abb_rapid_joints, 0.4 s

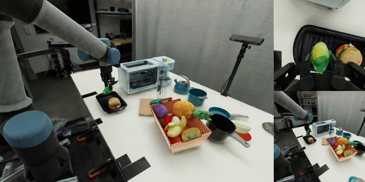R joints -156 -81 117 -126 -90 13, 384 321 110, 0 0 -100, 21 -98 0, 41. Camera 127 -455 518, 46 74 -49, 85 -53 0
MoveAbsJ [-155.6,-81.2,116.9,-125.7,-89.9,12.5], vmax, fine, tool0;
g_MoveTo 41.3;

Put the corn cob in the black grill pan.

MoveAbsJ [-154.7,-80.4,117.6,-127.2,-89.8,13.3], vmax, fine, tool0;
g_MoveTo 1.5;
